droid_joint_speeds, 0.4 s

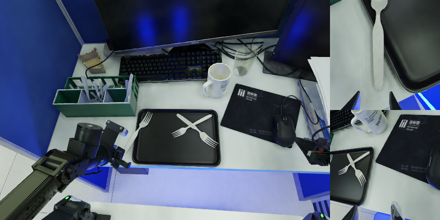R joints -32 42 43 -61 -50 -17, 209 -278 204, 65 47 -59, 17 -86 -49, 30. L joints -16 48 26 -35 3 8, 212 231 69, 46 -21 -86, -42 -91 0, 28. Camera -2 3 723, 49 11 -87, 7 -99 -9

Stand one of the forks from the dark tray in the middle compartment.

[0.00, 0.00, 0.00, 0.00, 0.00, 0.00, 0.66, -0.02, 0.15, -0.11, 0.26, -0.01, -0.01, 0.68]
